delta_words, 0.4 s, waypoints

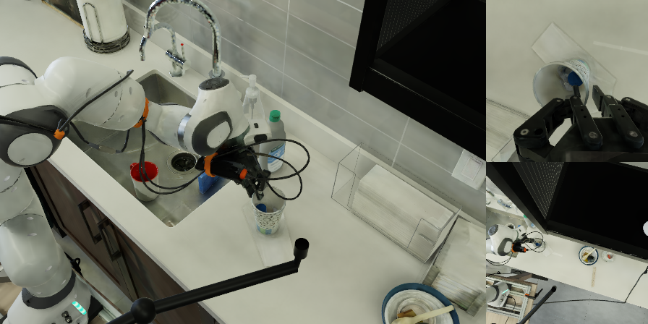R 33 1083 808, 28 94 -19, -78 34 52, 22. Camera 1203, 0 76 65, 100 0 0

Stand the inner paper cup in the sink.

R left 4 up 20 away 4 tipaway 0 open 4
